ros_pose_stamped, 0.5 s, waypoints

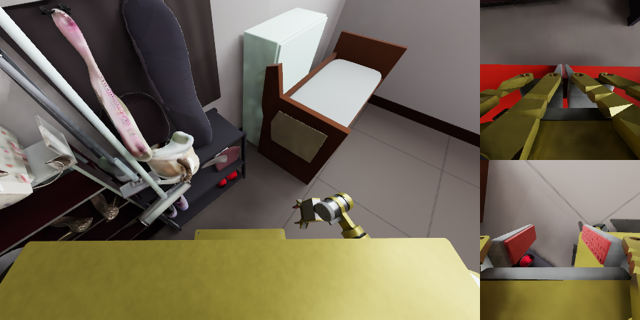R 298 -298 -288, 13 16 -98, -99 3 -13, 70. L 2 499 -535, 34 27 -90, 63 -78 0, 0. Base. Camera 63 -2 597, 55 0 -83, -1 -100 0
right_pose: {position: {x: 0.2980, y: -0.2978, z: -0.2876}, orientation: {x: -0.697, y: 0.709, z: 0.012, w: 0.106}}
right_gripper: {position: 0.0703}
left_pose: {position: {x: 0.0015, y: 0.4992, z: -0.5346}, orientation: {x: -0.920, y: -0.324, z: -0.208, w: 0.072}}
left_gripper: {position: 0.0000}
base: {forward: 0.0000, left: 0.0000, turn_left: 0.000}

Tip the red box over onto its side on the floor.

right_pose: {position: {x: 0.2982, y: -0.2982, z: -0.2882}, orientation: {x: -0.696, y: 0.710, z: 0.010, w: 0.107}}
right_gripper: {position: 0.0717}
left_pose: {position: {x: 0.0055, y: 0.5032, z: -0.5346}, orientation: {x: -0.921, y: -0.325, z: -0.203, w: 0.072}}
